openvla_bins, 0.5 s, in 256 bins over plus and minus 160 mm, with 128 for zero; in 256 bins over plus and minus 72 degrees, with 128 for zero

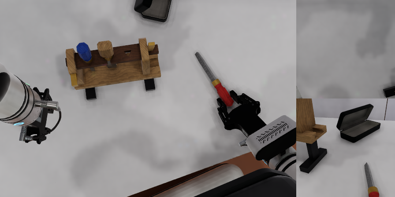R 179 3 917, -42 -60 68, 87 -49 10, 29. L -178 38 709, 0 19 98, 11 -98 19, 29. Camera 923, 0 -18 -98

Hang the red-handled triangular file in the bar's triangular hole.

127 127 131 128 128 128 111 128 128 128 128 128 128 116
